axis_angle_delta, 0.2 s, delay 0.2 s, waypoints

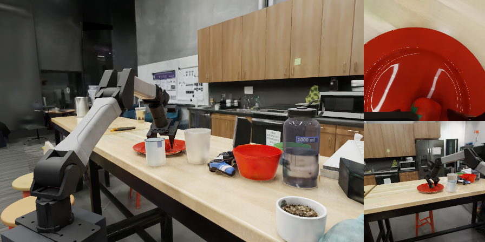R 568 118 27, 51 9 -86, 18 -98 0, 74. Camera -258 -463 268, 86 50 -13, 50 -86 -3

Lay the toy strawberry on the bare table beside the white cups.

position: 0.3 0.0 0.2; rotation: 0.30 -0.87 -0.40 0.9
